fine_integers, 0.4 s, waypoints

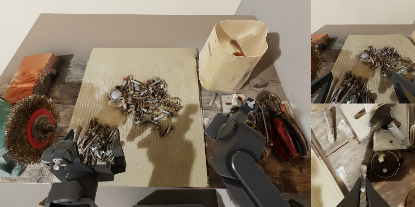R 496 -92 10, 38 -8 -92, -56 -82 -16, 7. L 446 240 142, 94 3 -33, 2 -100 -2, 99. Camera 355 109 507, 42 -2 -91, 0 -100 1
49624,-9221,986,-28881,9390,-6093,732,44646,24013,14162,-25382,-97,-18035,9888

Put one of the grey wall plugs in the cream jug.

50690,-9037,5924,-28937,8734,-8669,232,44646,24013,14162,-25382,-97,-18035,9888
